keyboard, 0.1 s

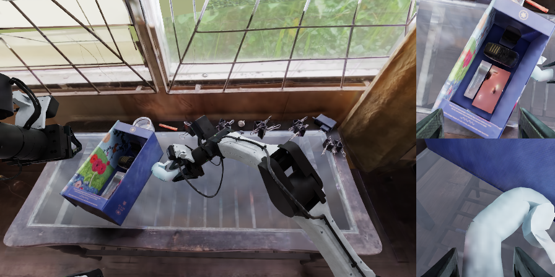R -152 682 351, -82 48 -30, -34 1 94, 45. L -349 407 279, -4 88 48, 99 -3 13, 60. Camera 709, -5 81 58, 100 6 0

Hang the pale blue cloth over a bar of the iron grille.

R> x4
